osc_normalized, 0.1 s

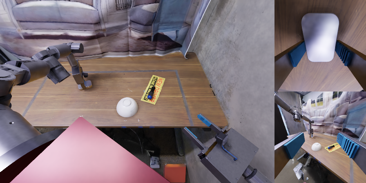R 314 -12 312, 31 95 0, 95 -31 0, 74. L 351 724 23, 0 -1 -100, -57 -82 1, 62. Base. Head 34 52. Camera 45 43 734, 52 35 -78, 56 -83 0

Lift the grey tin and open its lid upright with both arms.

[0.000, 0.000, 0.000, 0.000, 0.000, 0.000, -1.00, -0.006, 0.007, 0.000, 0.003, 0.003, 0.001, -0.34, 0.000, 0.000, 0.000, 0.000, 0.000]
